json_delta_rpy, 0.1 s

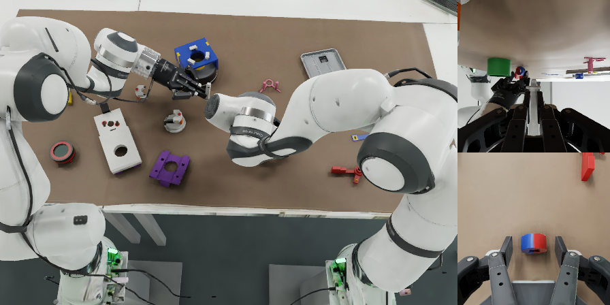R 350 -188 29, 8 -70 -71, -100 -10 -1, 56. L 486 92 100, -26 -88 -39, 96 -27 -1, 11. Camera -181 9 1031, 44 0 -90, 3 -100 2

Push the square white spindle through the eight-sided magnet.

{"right": {"position": {"x": 0.0, "y": -0.1, "z": 0.4}}, "left": {"grip": 0.00}}
